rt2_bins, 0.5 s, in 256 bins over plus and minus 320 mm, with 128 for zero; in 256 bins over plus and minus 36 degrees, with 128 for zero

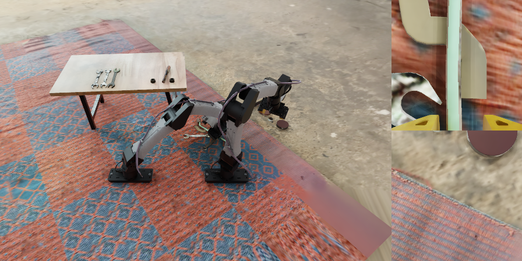R 275 -462 158, 37 -21 -90, -50 -87 0, 78. L 283 -176 16, 48 23 -84, 72 -66 23, 23. Camera -741 -84 990, 73 0 -68, 0 -100 0

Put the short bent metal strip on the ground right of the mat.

0 128 128 128 128 128 128 40 130 125 135 124 123 128 255
